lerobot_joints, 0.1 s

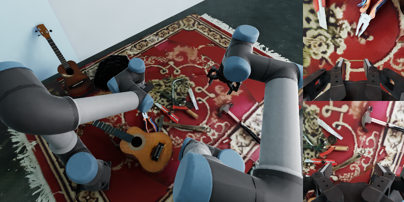R joints -204 -116 116 -88 -91 17, 324 -310 317, -4 -1 -100, -65 -76 3, 85. L joints -226 -84 123 -128 -85 88, 422 94 114, 6 7 -100, -72 70 1, 38. Camera -144 8 968, 53 0 -85, -2 -100 -2
{"right_j1.pos": -203.7, "right_j2.pos": -116.2, "right_j3.pos": 116.1, "right_j4.pos": -88.1, "right_j5.pos": -91.1, "right_j6.pos": 17.0, "right_grip.pos": 100, "left_j1.pos": -226.3, "left_j2.pos": -84.1, "left_j3.pos": 122.9, "left_j4.pos": -128.3, "left_j5.pos": -85.0, "left_j6.pos": 88.0, "left_grip.pos": 44}

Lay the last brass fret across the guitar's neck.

{"right_j1.pos": -203.7, "right_j2.pos": -116.2, "right_j3.pos": 116.1, "right_j4.pos": -88.1, "right_j5.pos": -91.1, "right_j6.pos": 17.0, "right_grip.pos": 100, "left_j1.pos": -233.9, "left_j2.pos": -103.3, "left_j3.pos": 138.5, "left_j4.pos": -122.2, "left_j5.pos": -83.1, "left_j6.pos": 69.2, "left_grip.pos": 0}
